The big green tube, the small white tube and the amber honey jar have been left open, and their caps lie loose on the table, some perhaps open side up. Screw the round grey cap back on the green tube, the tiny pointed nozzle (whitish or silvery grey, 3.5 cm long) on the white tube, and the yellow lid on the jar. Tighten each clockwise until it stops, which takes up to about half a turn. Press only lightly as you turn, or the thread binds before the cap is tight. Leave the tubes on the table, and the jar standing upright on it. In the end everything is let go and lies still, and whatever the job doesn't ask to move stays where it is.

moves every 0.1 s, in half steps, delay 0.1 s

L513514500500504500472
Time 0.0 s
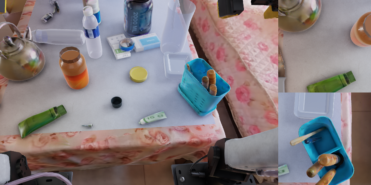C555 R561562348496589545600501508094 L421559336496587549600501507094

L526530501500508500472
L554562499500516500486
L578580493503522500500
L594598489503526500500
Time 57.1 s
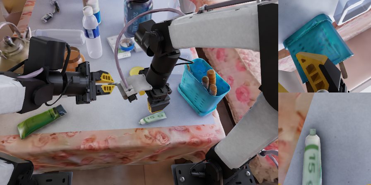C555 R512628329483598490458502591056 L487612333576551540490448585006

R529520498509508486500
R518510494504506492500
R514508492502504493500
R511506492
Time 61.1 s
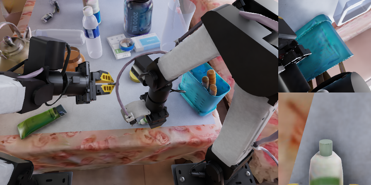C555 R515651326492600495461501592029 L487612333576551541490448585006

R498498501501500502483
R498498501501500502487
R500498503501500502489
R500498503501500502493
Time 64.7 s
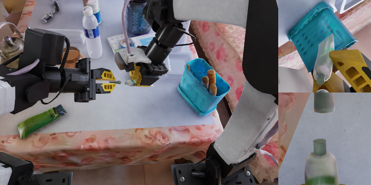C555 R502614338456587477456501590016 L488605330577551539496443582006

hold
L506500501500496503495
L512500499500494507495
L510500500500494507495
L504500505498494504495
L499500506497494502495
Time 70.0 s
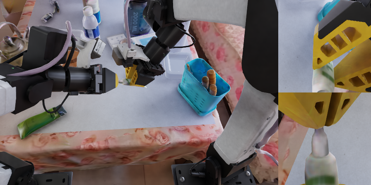C555 R498611336445579472456502590016 L490604331575553540566441454006

L499508498575554543495
L499508498575552543495
L499508498574552544495
L500500500500500500495
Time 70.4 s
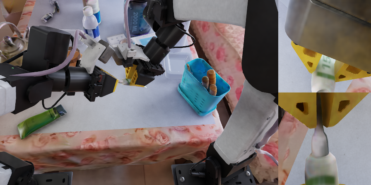C555 R498611336445579472456502590016 L490604331575553540558478422006

L500500500500500500495
L500500500495496496495
hold
hold
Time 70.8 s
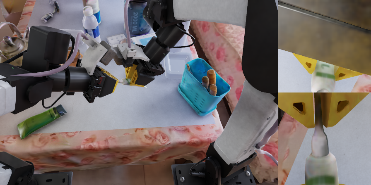C555 R498611336445579472456502590016 L490604331575553540558477422006

L500500500509508506495
L500500500518514511495
L500500500526518515495
L500500500531522517495
L500500500500500500495
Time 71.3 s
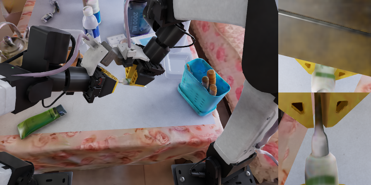C555 R498611336445579472456501590016 L490604331575553540556483419006

L500500500500500500495
hold
hold
hold
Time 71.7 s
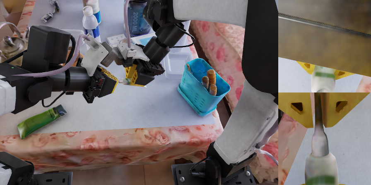C555 R498611336445579472456501590016 L490604331575553540555484418006

L500500500501500502525
L500500500501500502525
R504502502 L500498500501500502517
R519512508504504492490
R519512508504504492490
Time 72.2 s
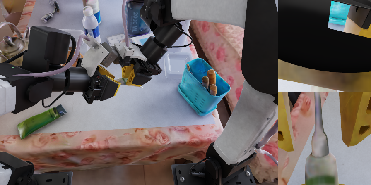C555 R495609335443577470455501589016 L489605331574554540556484418029

R518512507504504492490
R522516506502502493490 L495490496
R527522509500502493490 L488486494
R542542506502502486490 L473472488
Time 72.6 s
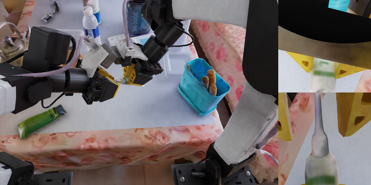C555 R497609336444578472455500589016 L489606330574555539556483419029

R554562502504500479490 L464458485506502495500
R564594482510500460490 L464452489510502493500
R567612469518500444490 L478454494511506492500
R571622454525504431490 L490464497510506493500
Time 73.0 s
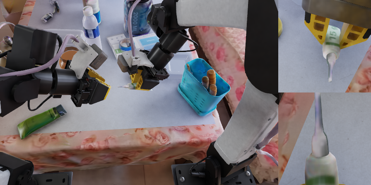C555 R503618335452584476456500590016 L483603327572557539557483420029

R570624447529510425490 L497474500508506494500
R564610459526514435490 L501478502506504495500
R561596471522516446490 L500480503506502495500
R546576488515514464490 L500480503506502495500
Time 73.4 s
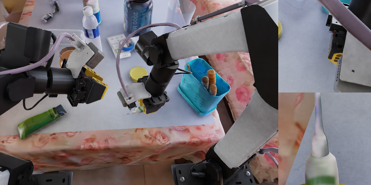C555 R510636327478597490456500590016 L482602327573556539555484418029

R535566493508512474490 L500480503505502494500
R526562495501508482490 L500484503
R522564489496506485490 L501490502
R521554484495504486490 L501494502
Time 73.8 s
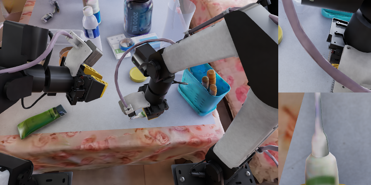C555 R513643328486599497460497591016 L482600327575554539555484418030

R518544484496502488490
R518534484496502491490
R516528485496502491490
R516526485496502491490
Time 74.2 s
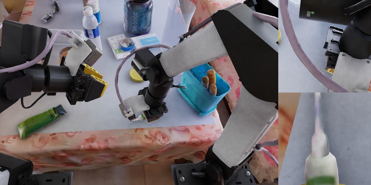C555 R513647328487599497460497592016 L482599327575553539554484418030

R516524485496502491490
R516524485496502491490
R516524485496502491490
R513518488497500492490
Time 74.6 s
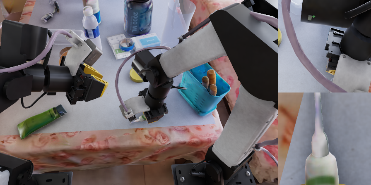C555 R514648327488599496461499592016 L482599327575553539554484417030

R508510494
R502504499
hold
hold
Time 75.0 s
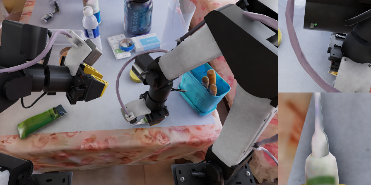C555 R515650326491599495461501592016 L482599327575553539554484417030

hold
hold
R500500500500500500536
R500500500500500500536
R500500500500500500522
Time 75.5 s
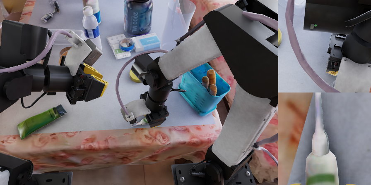C555 R515650326491600495461501592039 L482599327575553539554484417030

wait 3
R501486502
R503472500
R504446505502506503500
R501420514509512508500
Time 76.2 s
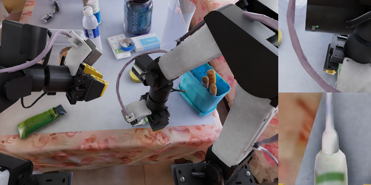C555 R516649324493600493461504592050 L482599327575553539554484417030

R497418525518532517500
R493428530523550523500
R503446520522568529500
R510460507519576531500
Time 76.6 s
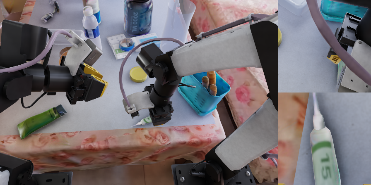C555 R516638326486599504474493596050 L482599327575553539554484417030

R512464503517584535500 L504506509492494503540
R512464506515588539500 L508510517485488504540
R515462506512596549500 L518524537466474505540
R519460508509602558500 L526536548452462506525
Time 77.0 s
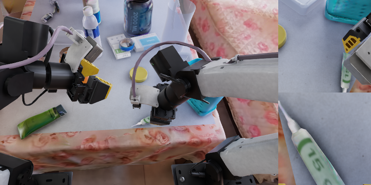C555 R517633327473593524515479597050 L482599329573555540557482420075

R522458509506606568500 L532544559438450507513
R520458510506608574500 L530548565433442508500
R519466508500590563500 L530552565429438509500
R517476509498572550500 L528554564430436510500
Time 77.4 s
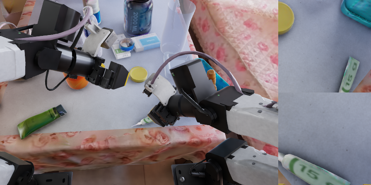C555 R520627327461578549565486575050 L488605340562569536573465442093

R512484509499546531500 L530552563433434511500
R509492506498528517500 L531552564437434513500
R506494505499514508500 L534554567443430518500
R504492505501508504500 L535556569448428524500
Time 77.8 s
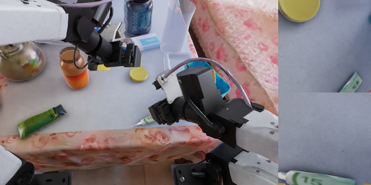C555 R521625328461572557582499558050 L493611351547584526588457481093

R502492506502506503500 L536558568455424529500
R502492506 L534560572458422534500
R501494504 L533560573462422536500
R500496503 L533562573465422539500
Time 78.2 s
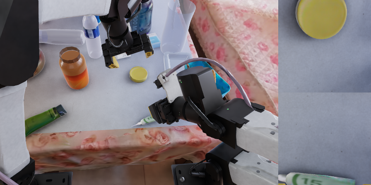C555 R521625328461572558583500555050 L500618364526596514593472523093

L528568559473432533500
L525572549479444529500
L513566523486462521500
L509558508494476515500
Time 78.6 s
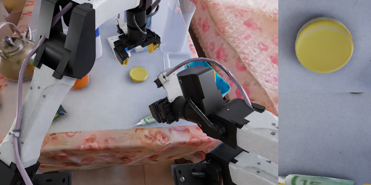C555 R522624329462571559584500555050 L505626375508600504584491554093

L503540490496486511500
L502526486496494508500
L502524483494496509500
L501524482494498509500
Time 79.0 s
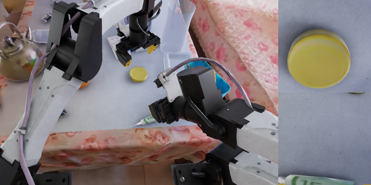C555 R521624329462571559584500555050 L505630377506600504580493560093

L501524482494500509500
L501524482494500509500
L501524482493500508500
L496524485493500508500
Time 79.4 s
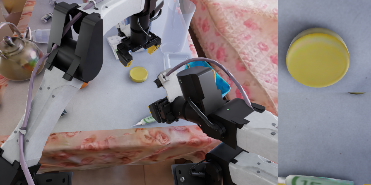C555 R521624329462571559584500555050 L506630376504600504580494560093

L493520490494500505500
L494512495
L496504498
hold
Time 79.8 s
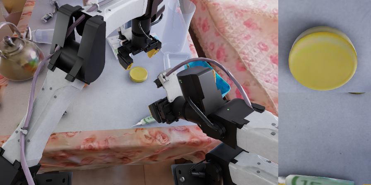C555 R521624329462571559584500555050 L506632375502600502580497560093

hold
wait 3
L500508503
L501516504498500501500
L501538502
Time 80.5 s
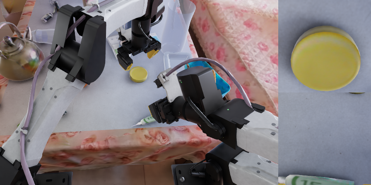C555 R521624329462571559584500555050 L506633375502600501580498560093

L503554508497500502500
L502554506
L502554506
L502546506
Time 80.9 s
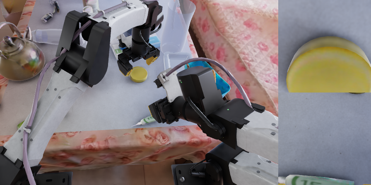C555 R521624329462571559584500555050 L506642374500600498580501560093

L498544501
L497534500
L497528500
L498516501
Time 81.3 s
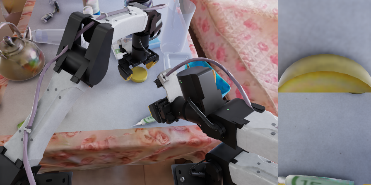C555 R521624329462571559584500555050 L506648375500600499580501560093

L501510502
L501506502
L500506503
L500504503
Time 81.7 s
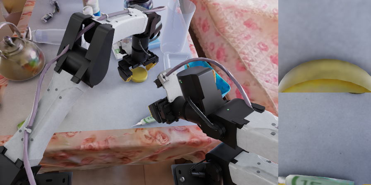C555 R521624329462571559584500555050 L506649375500600498580501560093

L500504503
hold
hold
hold
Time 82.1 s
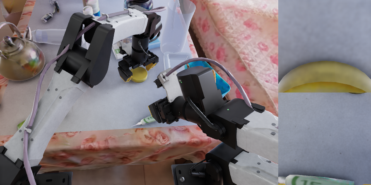C555 R521624329462571559584500555050 L506650375500600499580501560093

hold
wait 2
L501498502500500500491
L501498502500500500491
L501498502500500500482
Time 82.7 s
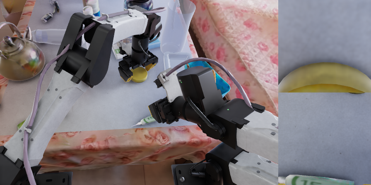C555 R521624329462571559584500555050 L506650375500600499580501560087

L501498502500500500482
L501498502500500500482
L502498503500500500482
L502498503500500500482
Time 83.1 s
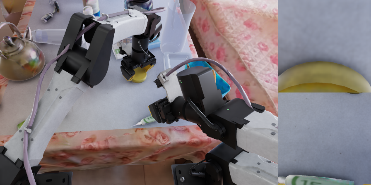C555 R521624329462571559584500555050 L506650375500600498580501560069

L502498503502500499491
L502498503502500499491
L500498500500500500491
hold
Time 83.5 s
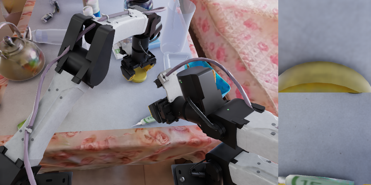C555 R521624329462571559584500555050 L506650375500600498580501560069

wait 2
L496480495
L493462488
L476422475502492499490
L458382464502484499490
R484500509502494503540 L439346466508464497490
R466498518505490506540 L422330474512448496490
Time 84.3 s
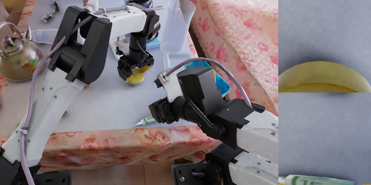C555 R521624329461571559584500555061 L502644369498600495578505563069

R430504533507478512522 L401336472510434497490
R400508543509468518505 L390352468506426498490
R376512549510460520500 L388366462503422498490
R364508553511456522500 L393368461503422498490
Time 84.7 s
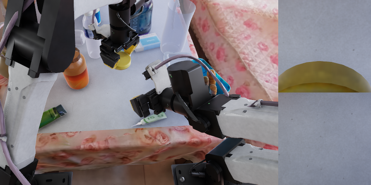C555 R509624337449561561578502563094 L487619365499600498555502584069

R352492563518454524500 L396388469503426498490
R348488568521452524500 L400408478506430498490
R358498561520454520500 L401446492504436499490
R365506557520456520500 L403472498502442499490
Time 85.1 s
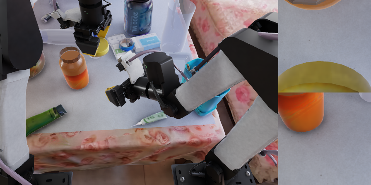C555 R487625349430547554562503578094 L471603363500600499520501598069

R393522541515466514500 L406490501502448499490
R418540527510474510500 L410494501502452499490
R450540513504484505500 L432490499502462499490
R466536508501490502500 L450484500504470499490
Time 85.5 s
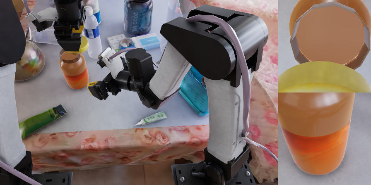C555 R471630356419537546550501587094 L456604364500600497493503600069

R478516507501494502500 L475482497506482498490
R483502508502496503500 L486482495506490498490
R488496507 L492482493504494499490
R488496507 L494482492
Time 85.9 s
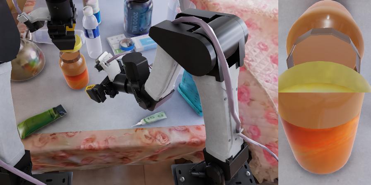C555 R469633357419537544548501588094 L452604365500600497484503599069

R489500506 L494482492
R489500506 L494482492
R491500504 L494482492
R494500502 L495486494
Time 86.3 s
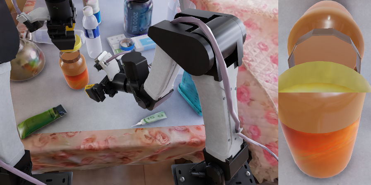C555 R468633357418536544548501588094 L451603365500600498483502599069

L498494494
L499502496
L500504497
hold
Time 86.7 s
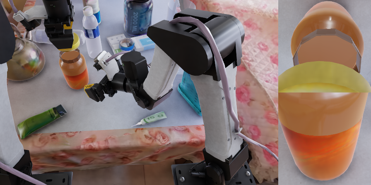C555 R468633357418536543547501588094 L451602364500600499482501598069

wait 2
R495504504501500502500 L500508503
R491508504502500503500 L498514504
R480520507504500509500 L496524505
R474528509505500514500 L496534505
